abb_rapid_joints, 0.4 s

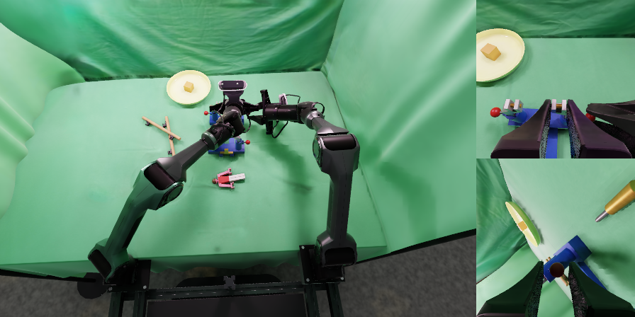R joints 0 133 -92 82 51 1, 523 -114 65, 38 78 -50, -64 -17 -75, 29. L joints -45 139 -125 49 48 -70, 521 -49 126, 77 -1 -63, -1 -100 1, 19. Camera -89 -36 883, 45 -2 -89, -3 -100 1
T_ROB_R: MoveAbsJ [0.1,133.2,-91.9,81.8,51.3,1.4], vmax, fine, tool0;
T_ROB_R: g_MoveTo 28.5;
T_ROB_L: MoveAbsJ [-44.6,139.0,-124.5,48.8,47.9,-70.3], vmax, fine, tool0;
T_ROB_L: g_MoveTo 18.7;

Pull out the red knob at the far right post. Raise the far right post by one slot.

T_ROB_R: MoveAbsJ [1.0,133.5,-92.0,82.1,50.9,1.3], vmax, fine, tool0;
T_ROB_R: g_MoveTo 29.6;
T_ROB_L: g_MoveTo 5.9;
